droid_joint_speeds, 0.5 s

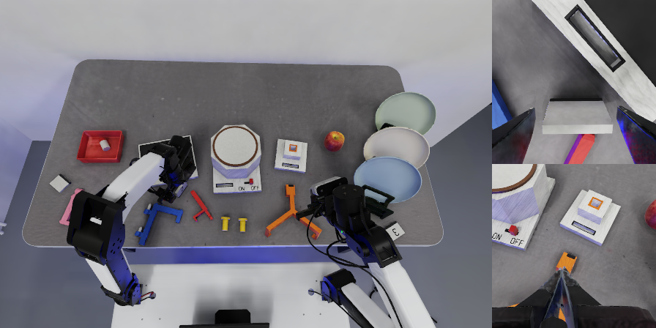R joints 21 47 52 -48 1 -1, 244 -217 210, 67 24 -70, 33 -94 0, 0. L joints -21 107 75 -56 -1 -81, 320 177 37, 0 1 -100, 87 -49 0, 69. Camera -1 -6 942, 41 -4 -91, -2 -100 3

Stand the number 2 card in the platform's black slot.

[0.00, 0.00, 0.00, 0.00, 0.00, 0.00, 1.00, 0.00, 0.00, 0.00, 0.00, -0.01, -0.01, 0.87]
